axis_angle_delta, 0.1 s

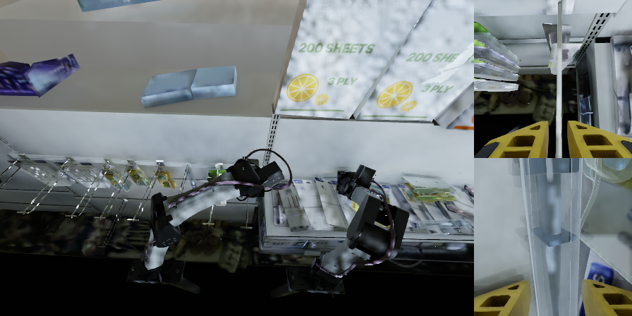R 415 -485 104, 74 -12 -66, -67 -6 -74, 35. L 272 -39 239, 53 1 -85, 0 -100 -1, 13. Camera -99 -8 882, 62 2 -79, 5 -100 1

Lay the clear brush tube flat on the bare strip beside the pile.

right position: 0.0 0.1 0.0; rotation: 0.21 0.31 0.93 0.4; gripper: 0.0
left position: 0.0 0.0 0.0; gripper: 1.2
